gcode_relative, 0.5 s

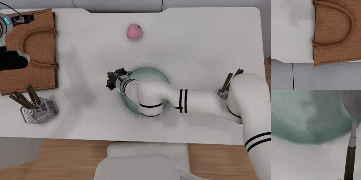R 361 129 107, 40 46 -79, -75 66 0, 13. L 506 389 303, 58 20 -79, -11 98 17, 61. Camera 158 -9 889, 18 6 -98, -1 -100 -6

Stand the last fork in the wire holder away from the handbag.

T1 G91 G1 X9.1 Y-76.5 Z65.0 A8.8 B-11.3 C-8.0 S10.8
T2 G91 G1 X0.0 Y0.0 Z0.0 A0.0 B0.0 C0.0 S62.0
